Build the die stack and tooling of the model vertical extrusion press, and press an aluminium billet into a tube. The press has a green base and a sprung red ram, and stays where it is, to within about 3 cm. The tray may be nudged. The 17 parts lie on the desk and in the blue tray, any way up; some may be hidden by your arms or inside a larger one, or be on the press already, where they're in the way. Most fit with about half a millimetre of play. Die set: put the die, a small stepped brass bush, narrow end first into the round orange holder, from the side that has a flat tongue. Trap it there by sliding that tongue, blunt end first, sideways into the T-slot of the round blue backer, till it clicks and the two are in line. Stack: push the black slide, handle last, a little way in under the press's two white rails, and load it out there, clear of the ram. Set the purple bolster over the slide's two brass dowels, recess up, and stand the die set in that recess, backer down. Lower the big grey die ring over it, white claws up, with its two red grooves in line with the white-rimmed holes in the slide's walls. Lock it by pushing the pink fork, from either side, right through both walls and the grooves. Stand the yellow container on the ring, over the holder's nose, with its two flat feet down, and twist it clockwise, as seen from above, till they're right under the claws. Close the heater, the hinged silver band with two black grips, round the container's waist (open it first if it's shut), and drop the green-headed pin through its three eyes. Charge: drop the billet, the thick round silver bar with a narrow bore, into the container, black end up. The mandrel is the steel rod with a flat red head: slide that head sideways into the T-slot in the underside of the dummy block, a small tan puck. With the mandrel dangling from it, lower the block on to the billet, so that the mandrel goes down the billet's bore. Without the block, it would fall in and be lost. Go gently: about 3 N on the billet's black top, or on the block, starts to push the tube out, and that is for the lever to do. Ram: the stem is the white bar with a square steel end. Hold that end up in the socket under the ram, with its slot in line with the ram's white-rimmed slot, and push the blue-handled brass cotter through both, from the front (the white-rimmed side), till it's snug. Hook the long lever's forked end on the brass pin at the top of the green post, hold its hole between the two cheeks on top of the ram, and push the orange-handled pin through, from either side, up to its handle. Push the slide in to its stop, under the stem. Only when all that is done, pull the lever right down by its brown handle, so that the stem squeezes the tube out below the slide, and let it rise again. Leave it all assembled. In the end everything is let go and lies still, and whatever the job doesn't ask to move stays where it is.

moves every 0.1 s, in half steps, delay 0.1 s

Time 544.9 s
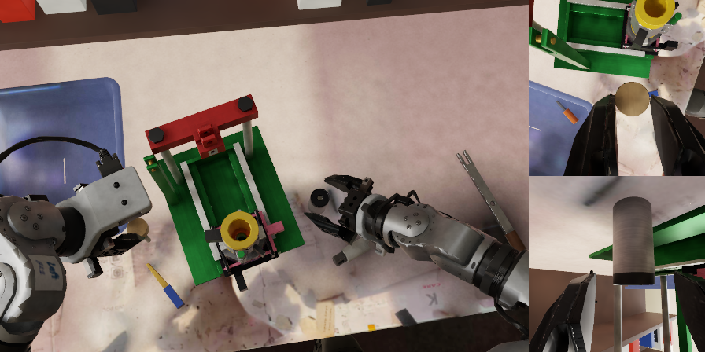C574 R525710302436564542446502416054e586660258 L471671285548586518543494410023e439641235

Re498492504
Re498492504
hold
hold
hold
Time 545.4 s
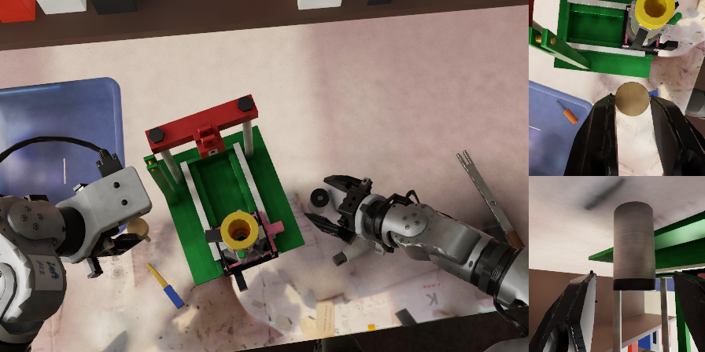C574 R525710302436564542447502415054e586659258 L471671285548586518543494410023e439641235

hold
R500498502500500502460
R500498500500500502460
R500498500500500502460
R500500500500500500472
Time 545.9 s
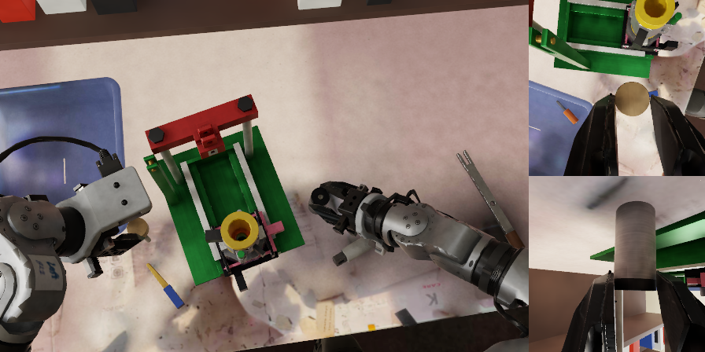C574 R525710302436564543446502416028e586659258 L471671285548586518543494410023e439641235

R500500500500500500472
R500502498500500500472
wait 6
R500482500
R500466500
R494440502
R488424501500500504490
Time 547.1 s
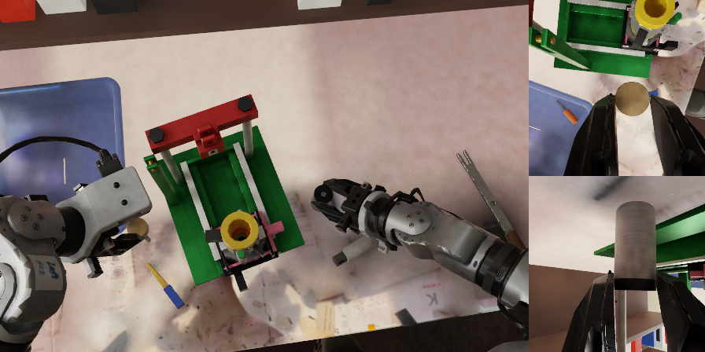C574 R526705303437563544445503416028e586657258 L471671285548586518543494410023e439641235

R473420506500504506490
R459424509499508510490
R435422507499510512490
R423418504499512514490
R415416485495508512490
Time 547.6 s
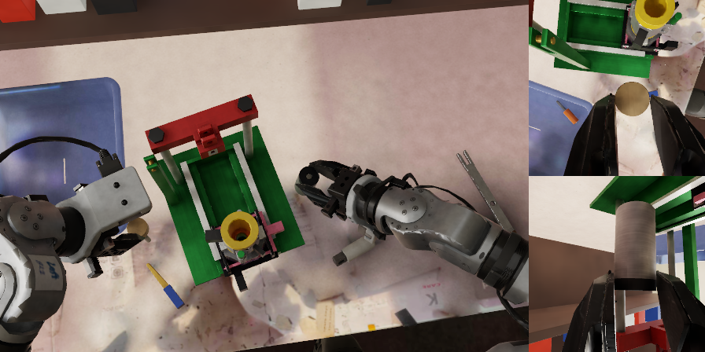C574 R516688305435558548441501419028e583651260 L471671285548586518543494410023e439641235

R416420467493504507490
R426432446494498500490
R435444431493494493490
R453460430495492490490
R465472433495490486490e469478514
